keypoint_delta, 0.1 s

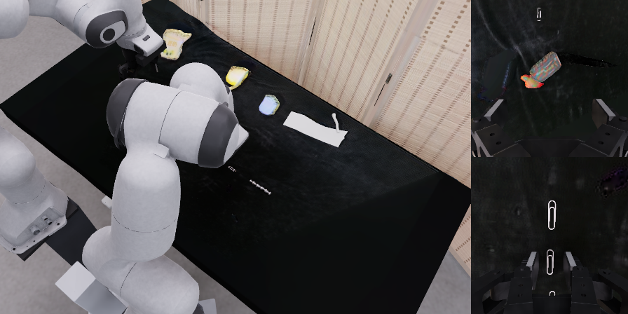R -50 1109 701, 0 100 0, -60 0 -80, 27. L -276 895 850, 0 100 0, -60 0 -80, 85. Camera 1130, 0 84 54, 100 0 0

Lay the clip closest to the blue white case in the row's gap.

R497474493504499504498499498 L500500500497500497503500504
